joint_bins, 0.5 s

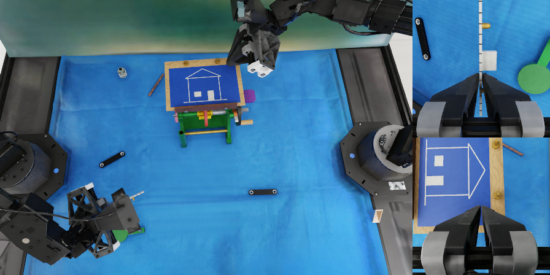R joints -36 -3 18 33 47 -55, 189 -69 224, -1 63 -77, 100 3 1, 0. L joints -42 1 40 25 64 -76, -109 234 63, 43 -10 -90, -85 -36 -37, 2. Camera -207 3 771, 36 -1 -93, -3 -100 0

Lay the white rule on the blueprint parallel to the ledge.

129 127 129 127 128 129 0 129 128 127 127 129 129 0
